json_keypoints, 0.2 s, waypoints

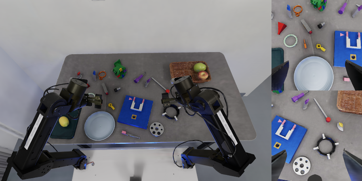R 238 -206 360, 59 10 -80, 16 -99 0, 85. L 240 196 359, 60 -10 -79, -16 -99 0, 85. Camera -121 -34 986, 53 2 -85, -1 -100 -3
{"right": {"points": [166.4, -217.7, 455.5, 229.4, -154.4, 359.7, 245.7, -258.1, 359.5]}, "left": {"points": [167.8, 207.2, 454.2, 231.8, 143.9, 359.1, 248.6, 247.5, 359.4]}}

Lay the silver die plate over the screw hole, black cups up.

{"right": {"points": [156.0, -200.6, 453.2, 220.4, -136.4, 359.0, 238.3, -239.9, 359.2]}, "left": {"points": [157.1, 189.7, 449.9, 222.4, 125.3, 356.3, 241.1, 228.6, 357.2]}}
